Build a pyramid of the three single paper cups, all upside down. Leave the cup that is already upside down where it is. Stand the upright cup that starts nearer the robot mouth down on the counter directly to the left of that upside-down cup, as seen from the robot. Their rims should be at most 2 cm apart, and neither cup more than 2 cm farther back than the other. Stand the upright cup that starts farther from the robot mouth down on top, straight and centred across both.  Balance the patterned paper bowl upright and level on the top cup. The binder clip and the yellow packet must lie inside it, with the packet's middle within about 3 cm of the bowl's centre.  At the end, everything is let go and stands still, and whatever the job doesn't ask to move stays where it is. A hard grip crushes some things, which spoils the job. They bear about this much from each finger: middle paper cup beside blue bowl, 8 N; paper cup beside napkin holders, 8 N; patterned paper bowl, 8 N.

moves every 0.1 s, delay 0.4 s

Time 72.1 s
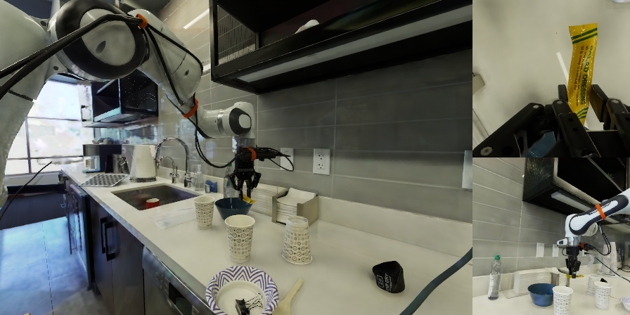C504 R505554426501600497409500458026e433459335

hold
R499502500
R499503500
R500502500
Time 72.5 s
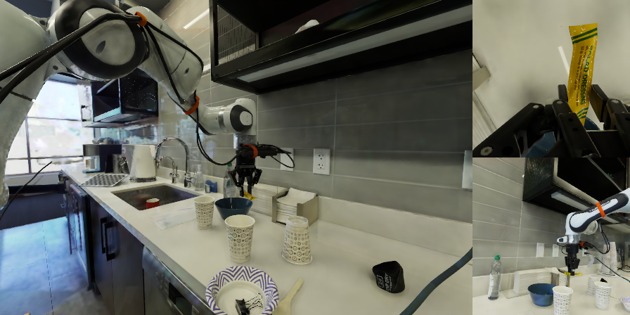C504 R506551428500600500410501457026e434459335

hold
hold
hold
hold
hold
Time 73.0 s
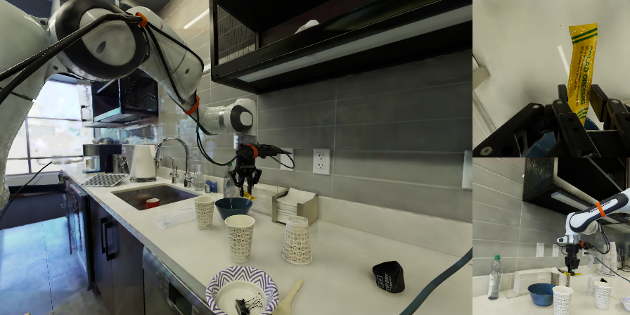C504 R505552428500600500410500457026e434460335

R500497488500507500500
R500496475500514500500
R498491449500528500500
R496487426499539499500
R493484408498547498500
R491482399498552496500
R488489396499554495500
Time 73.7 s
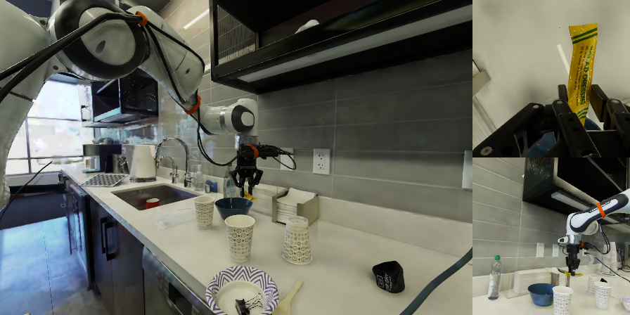C504 R506552426498600501407499463026e433459333

R486497396499555495500
R485509397499554495500
R485517399499554496500
R485524403499553496500
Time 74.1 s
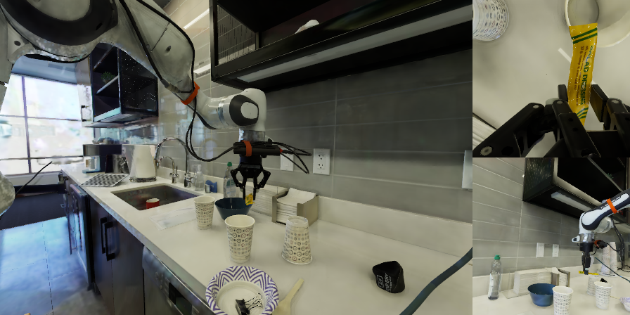C504 R507548404496600500400496505026e425452325

R486526407500552496500
R487530422500544496500
R488532436500537496500
R489536458500525496500
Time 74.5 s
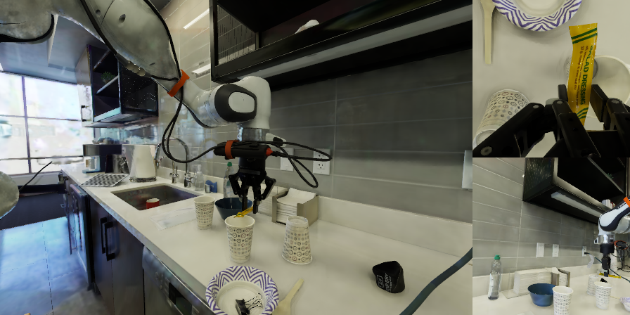C504 R506550375497600499416498554026e412445317

R490540474500517496500
R492542486500511496500
R494544492500507497500
R497540494500505497500
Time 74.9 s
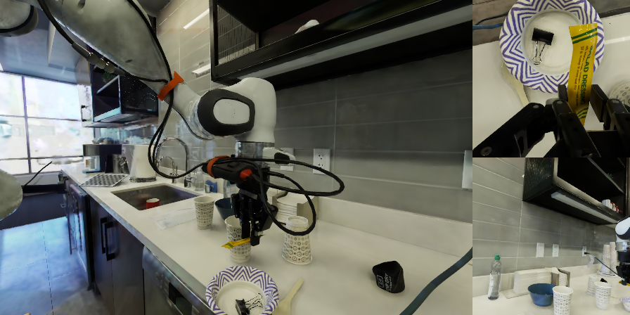C504 R504559353497600499444499583026e406443313

R499534495500504497500
R500527495499503497500
R500521494499503497500
R500514493498503497500
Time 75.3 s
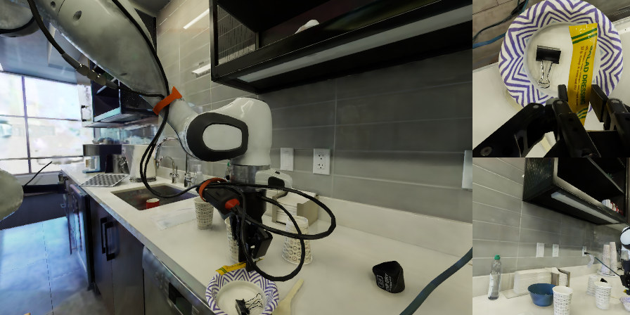C504 R502570349498600500452499588026e408444313

R500508493498503497500
R500504492498503497510
R499503492498502497510
R499503492498502497508
